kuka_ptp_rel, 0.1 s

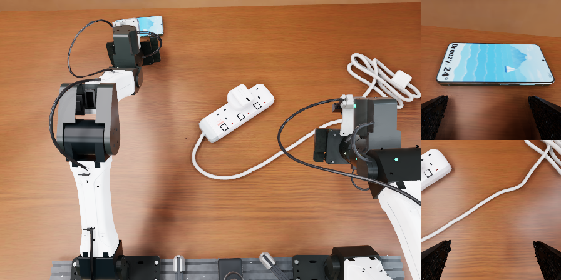R joints 4 63 49 -48 3 4, 268 -246 164, 49 -4 -87, -4 -100 2, 88. L joints -2 143 92 16 -6 -5, 629 251 13, 82 9 -57, 10 -99 0, 88. Camera 20 20 873, 33 2 -94, -1 -100 -2

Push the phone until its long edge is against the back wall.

R: GRIP(88.1)
